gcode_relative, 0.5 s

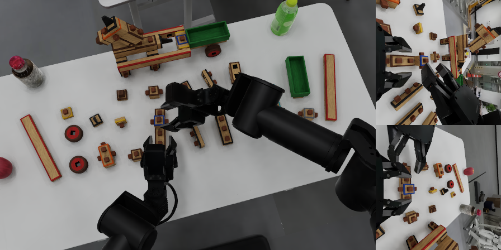R 540 32 104, 17 70 -69, 97 -24 0, 50. L 486 64 65, 84 -21 -51, -24 -97 -1, 49. Camera 239 46 1045, 27 -7 -96, -25 -97 0

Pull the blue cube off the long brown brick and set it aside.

T1 G91 G1 X0.3 Y-0.3 Z0.1
T2 G91 G1 X-1.5 Y0.8 Z2.7 A0.0 B0.0 C0.0 S49.6
